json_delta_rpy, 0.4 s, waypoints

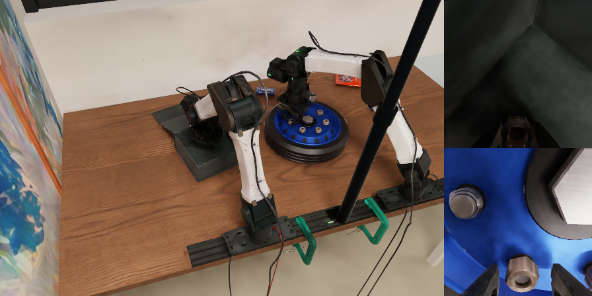R 367 -9 94, -2 -3 -100, -89 -46 3, 37. L 419 272 20, 37 -31 -87, -61 -79 2, 20. Camera -487 511 912, 68 -21 -70, -29 -96 0

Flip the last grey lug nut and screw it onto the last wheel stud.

{"right": {"position": {"x": 1.2, "y": -0.2, "z": 2.0}, "rotation": {"roll": 1.4, "pitch": 0.4, "yaw": 57.4}}, "left": {"position": {"x": -20.3, "y": 13.6, "z": 69.0}, "rotation": {"roll": 1.6, "pitch": -5.6, "yaw": 1.0}, "grip": 0.14}}
